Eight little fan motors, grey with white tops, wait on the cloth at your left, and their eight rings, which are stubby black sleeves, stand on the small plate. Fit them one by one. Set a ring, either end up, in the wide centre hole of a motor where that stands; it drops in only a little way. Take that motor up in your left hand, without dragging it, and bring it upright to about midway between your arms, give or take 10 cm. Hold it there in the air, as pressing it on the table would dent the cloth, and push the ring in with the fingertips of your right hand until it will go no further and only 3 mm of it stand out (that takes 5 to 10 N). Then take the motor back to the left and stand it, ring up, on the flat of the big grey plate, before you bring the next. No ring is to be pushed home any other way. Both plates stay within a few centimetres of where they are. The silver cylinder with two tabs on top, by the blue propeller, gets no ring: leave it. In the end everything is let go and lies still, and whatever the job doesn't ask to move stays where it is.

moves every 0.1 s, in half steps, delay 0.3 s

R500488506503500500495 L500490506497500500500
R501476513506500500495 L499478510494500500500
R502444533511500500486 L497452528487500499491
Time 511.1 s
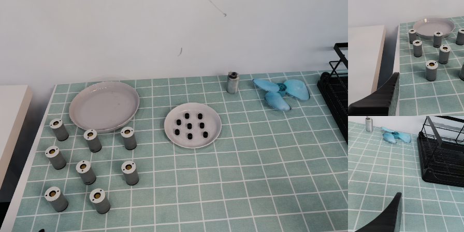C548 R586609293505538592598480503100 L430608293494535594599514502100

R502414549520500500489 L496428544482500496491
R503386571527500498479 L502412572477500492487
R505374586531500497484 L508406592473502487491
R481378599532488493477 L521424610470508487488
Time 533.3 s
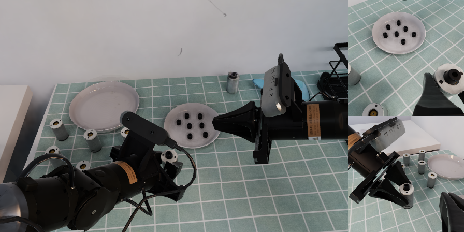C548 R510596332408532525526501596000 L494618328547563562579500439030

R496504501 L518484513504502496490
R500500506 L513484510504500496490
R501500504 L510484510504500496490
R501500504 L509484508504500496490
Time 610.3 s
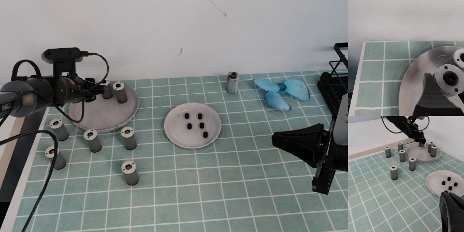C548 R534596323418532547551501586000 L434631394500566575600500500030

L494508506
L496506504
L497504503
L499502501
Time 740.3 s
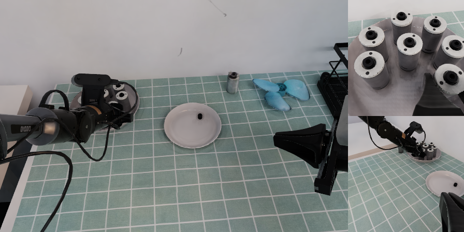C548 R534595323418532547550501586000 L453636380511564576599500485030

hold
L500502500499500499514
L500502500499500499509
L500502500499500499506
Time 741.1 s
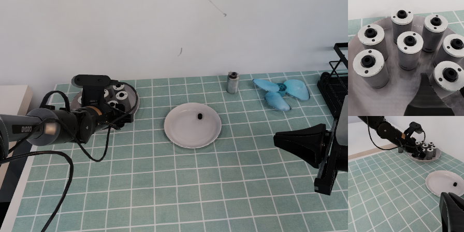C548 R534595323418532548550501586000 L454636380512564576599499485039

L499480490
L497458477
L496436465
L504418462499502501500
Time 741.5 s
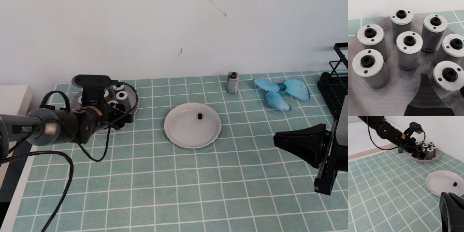C548 R534595323418532548551501586000 L454636380512564576599499485039

L514414460496504501500
L544430476487512504500
L575450490480516503500
L610470513472522506500
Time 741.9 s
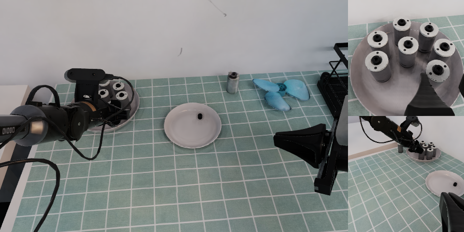C548 R534595323418532548551501586000 L453625375512565575599500485039

L632484529468526507500
L642504533465528510504
L643516529465528513500
L633526516470524510500
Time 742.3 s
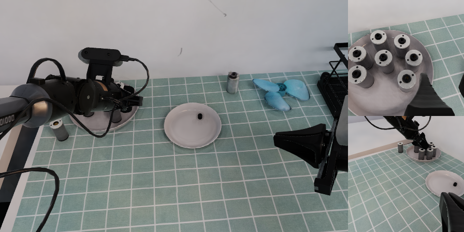C548 R534595323418532548551501586000 L465619376517572567597500476039

L627534505475524509500
L609544492484520507500
L595552484490520504500
L575550481496516501500
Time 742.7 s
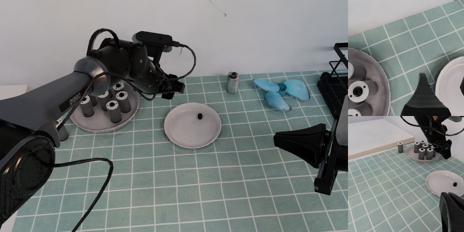C548 R534595323418532548551501586000 L488622382521583551593500462042

L559542485499512501500
L541526493501508499500
L530510501503506497500
L518496504504504499500
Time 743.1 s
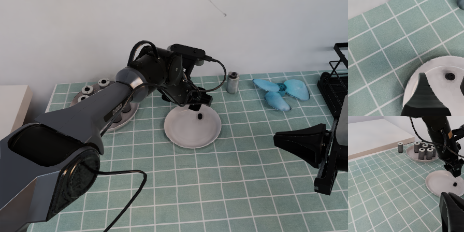C548 R534595323418532548551501586000 L503632379523587543589500453042

L513490504
L510488501
L510488501
L510488501
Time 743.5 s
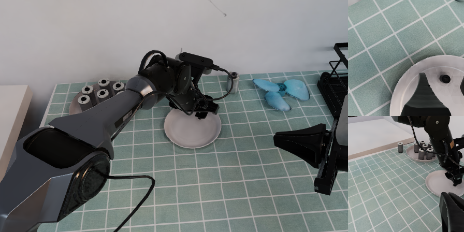C548 R534595323418532548551501586000 L506636379524587542587500452042

L510488501
L510488501
L509488503
L509488503
L508488500
L507490501
L508490500
L508490500
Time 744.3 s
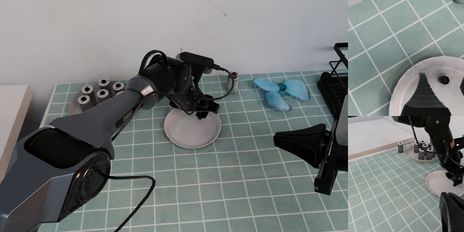C548 R534595323418532548551501586000 L506636379524587543587500451042

L507490501
L508490500
L513496499
L517502494501504499500
L518506493501506499493
L518510493501506499493
L513512493501504499491
L511512494501502499495
L510508496501502499493
L508504497501502499495
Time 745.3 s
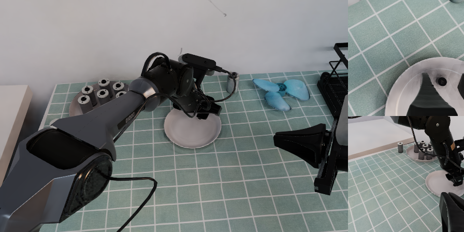C548 R534595323418532548551501586000 L508638379525587543587500450033

L506502497500502500492
L504504499500502500495
L504502499
L504500499
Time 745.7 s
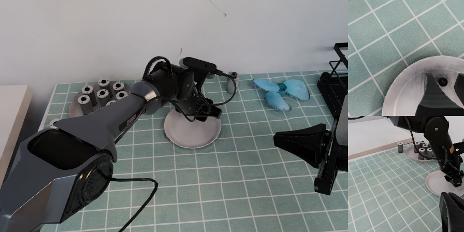C548 R534595323418532548551501586000 L508639378525587543587500450024

L504498499
L504496499
L504496499
L504496499
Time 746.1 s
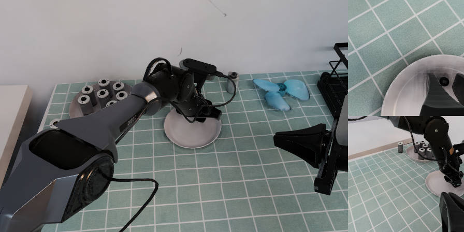C548 R534595323418532548551501586000 L508640378525587543586500450022

L504496499
L504496499
L504496499
L504496499
L504496499
L504496499
L504496499
L504496499
L504496499
L504502499
L504506499
L501506499499500499485
L503506497499500499485
L503504497499500499493
L501504499
L501504499
L501504499
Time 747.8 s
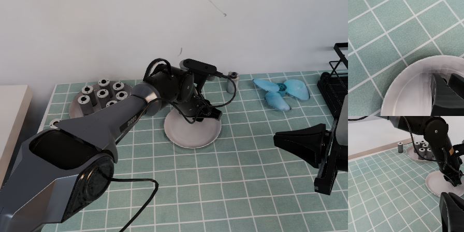C548 R534595323418532548551501586000 L508640378525587543586500449011

L501504499
L501504499
L501504499
L501504499
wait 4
L499494499
L499486499
L494466497
L489446497499498501500
L467424496501494501500
L449400497503490500500
L415400495504484499500
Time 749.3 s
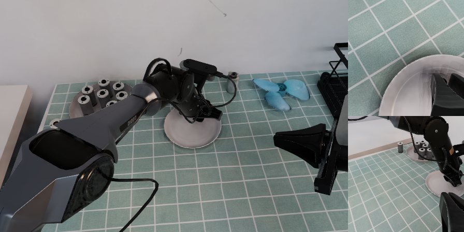C548 R534595323418532548551501586000 L508640377525588541586499449011

L381414492503478500500
L356440487503474500500
L346454488506470500500
L343462488507468499500
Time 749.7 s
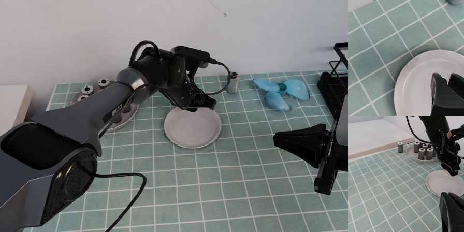C548 R534595323418532548551501586000 L499628375523588542589499454011

L342464487507466499500
L340466485506466500500
L340468485506464500500
L343470485506464500500
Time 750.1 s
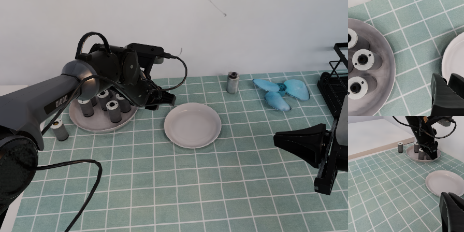C548 R534595323418532548551501586000 L477624373516588545595499467011

L344474484506464500500
L356480484506466500500
L367488484506466500500
L395496489506472500500
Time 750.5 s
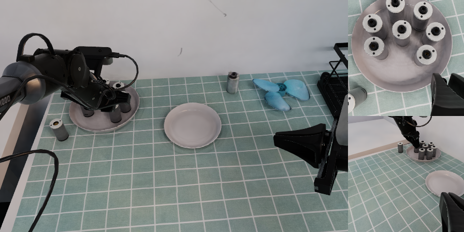C548 R534595323418532548551501586000 L448622369506588547599500489011

L415500492506478500500
L443496498507486501500
L462494499507490501500
L479490499506494500500
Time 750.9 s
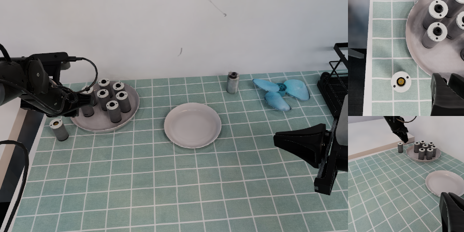C548 R534595323418532548551501586000 L430624367498588547600500505011

L486486500
L489484500
L492484500
L492484500
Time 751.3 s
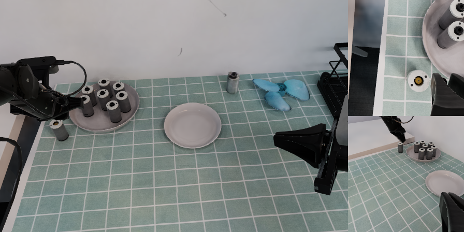C548 R534595323418532548551501586000 L427625367497588548600500508011

L492484500
L492484500
L492484500
L494486500
L497490500
L497494500
L499498499
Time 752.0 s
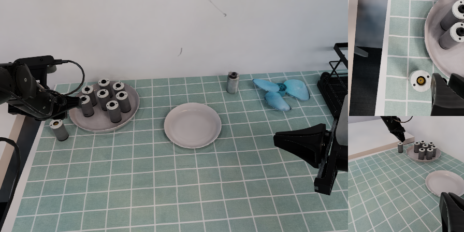C548 R534595323418532548551501586000 L426624367496587549600500509011

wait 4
L489504500501498501500
L479510499500494500500
L475514497500494500500
L475518497499494501500
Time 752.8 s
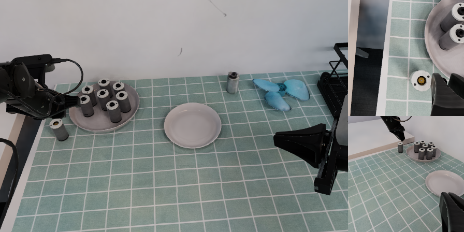C548 R534595323418532548551501586000 L425623367496587550600500509011

L483520497
L487520499
L493520499
L496522499
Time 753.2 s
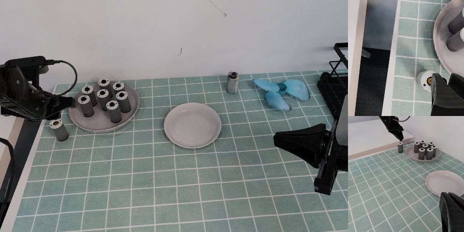C548 R534595323418532548551501586000 L422624367494586551599499512011

L497522497
L499520499
L499518499
L499516499
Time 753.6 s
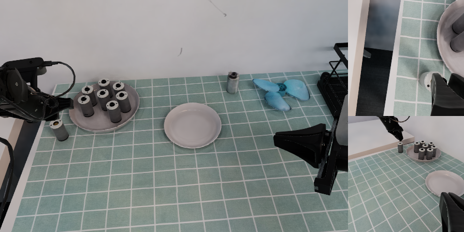C548 R534595323418532548551501586000 L421625367494586551599499513011

L499516499
L499516499
L499512499
L499510499
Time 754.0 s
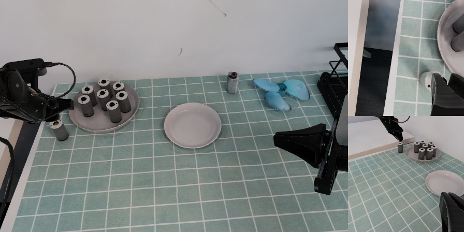C548 R534595323418532548551501586000 L421625367494586551599499513011

L499508499
L499508499
L499508499
L499508499
L499508499
L499508499
L499506499
hold
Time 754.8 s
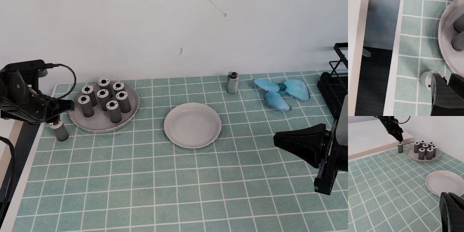C548 R534595323418532548551501586000 L421626367494586550599499513011

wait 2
L500508500
L500514500
L500514500
L500508500
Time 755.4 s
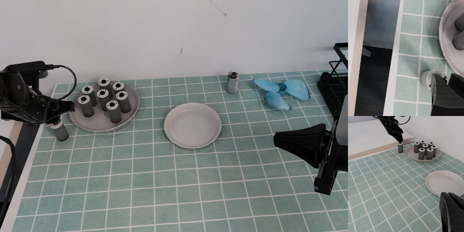C548 R534595323418532548551501586000 L421627366494587550599499513011

hold
hold
hold
hold
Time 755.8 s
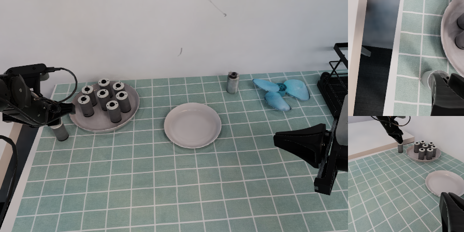C548 R534595323418532548551501586000 L421629366494587550599500513011

hold
L501502499499500499533
L501502499499500499533
L500502500499498499522
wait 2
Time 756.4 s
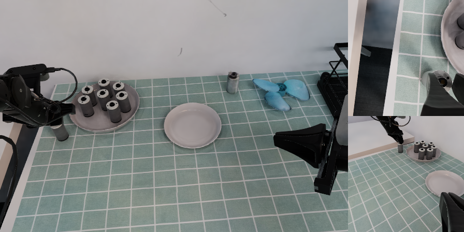C548 R534595323418532548551501586000 L421629366494587549599500513039

L500496500
L500496500
L500500500506500500500
L500506500513500501500
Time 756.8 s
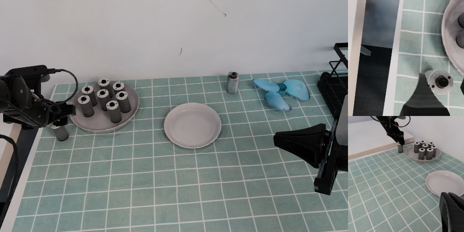C548 R534595323418532548551501586000 L421630366494587549599500513043

L500512503525502503500
L501512507535502504500
L501500510533502504500
L501492513531502503500
L501490513528502503500
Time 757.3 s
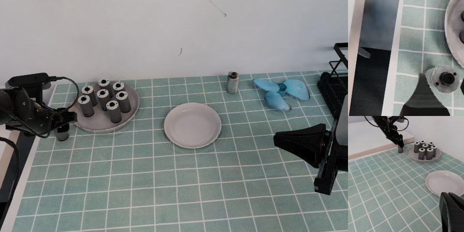C548 R534595323418532548551501586000 L421634365493584554599500513043

L501494510530502504500
L503494508525502503500
L503498508523502503500
L503504508521502501500
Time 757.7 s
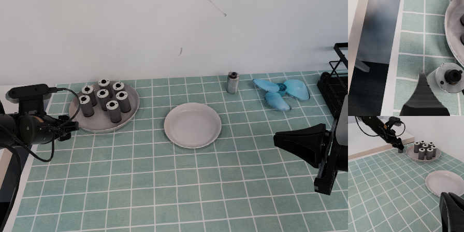C548 R534595323418532548551501586000 L420636366492574567599500512043

L503502506516502501500
L504498504510500501500
L501494504
L501494504
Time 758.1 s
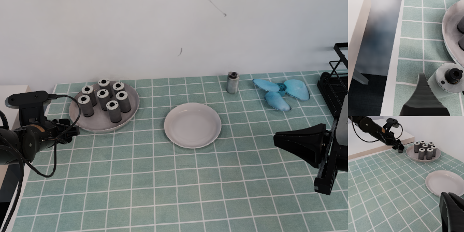C548 R534595323418532548551501586000 L420637366492566575599500511043

L501496501
hold
hold
L501496501
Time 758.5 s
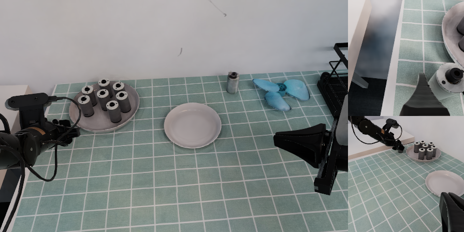C548 R534595323418532548551501586000 L420637367492565576599500511043

L501496504
L503496503
L501498501
hold
L503498503
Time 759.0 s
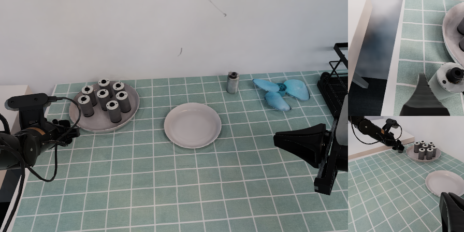C548 R534595323418532548551501586000 L420637367491565576599500511043

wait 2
L501498501501502499470
L501498501501500499470
L501498501500500500483
L503498500500500500485
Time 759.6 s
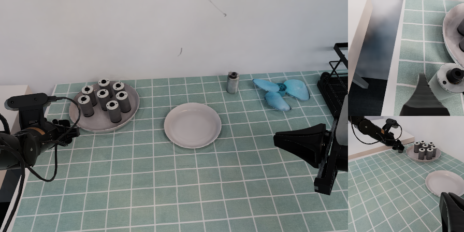C548 R534595323418532548551501586000 L420636367491564576599500511031

L501498501500500500485
L501498501500500500485
L501490501
L501482501
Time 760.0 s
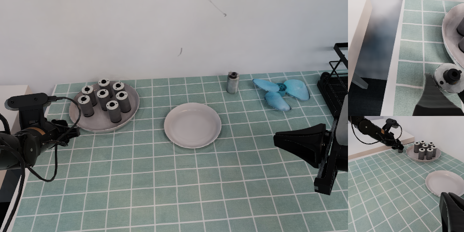C548 R534595323418532548551501586000 L420636367491564576599500511030

L504460499
L507438499
L527420493503506500490
L549412490506512500490
L585422477508522500490
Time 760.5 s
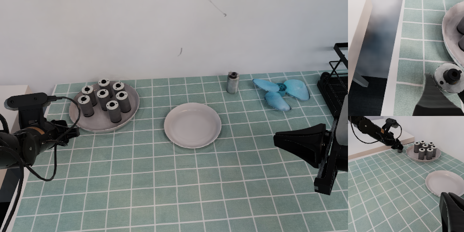C548 R534595323418532548551501586000 L420635366491566575599500511030

L610442460506528500490
L633460445504534499490
L641468440506538500490
R489500503500496500500 L645468438506540500490
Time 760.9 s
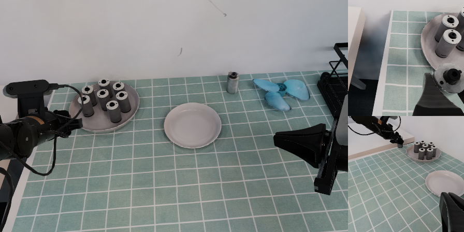C548 R534595323418532548551501586000 L431624362498564576600500502030

R479502504500492500500 L645466441508542500490
R451504510500484500500 L645462444510544499490
R427506515500476500500 L647462442510542496490
R401506520501468501500 L647462442510544496490
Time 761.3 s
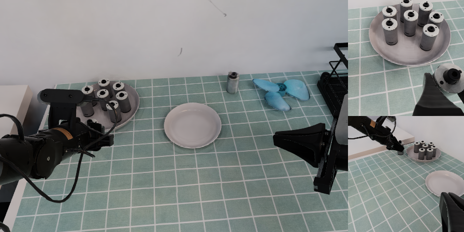C548 R533595323418532547549501587000 L455622351515565574598500480030

R386508525501464501500 L648464441510544496490
R381510523501466501500 L640468444508542497490
R386512519500468500500 L633470445508540497490
R407516509500474500500 L610472460507532496490
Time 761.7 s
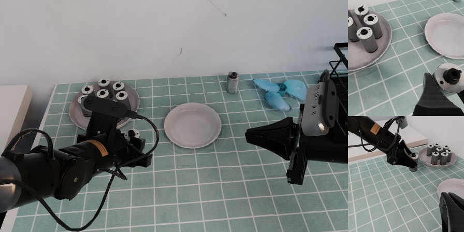C548 R521596326412532535537501593000 L475620342532564570591499459030

R425518505499480499500 L592476470507524496490
R450516499500488497500 L562486483504516496490
R467510496501492499500 L542490491504510499490
R484506496 L524486501504504496490
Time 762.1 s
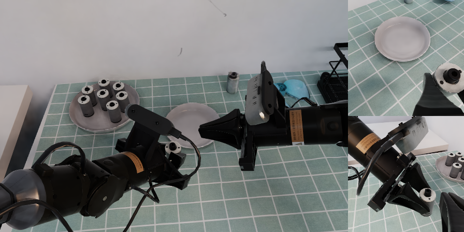C548 R504599330407531520522501598000 L495618332546562563581500441030

R493504499 L517482506504504496490
L513480507504502496490
L511480508506502494490
L509482508504500496490
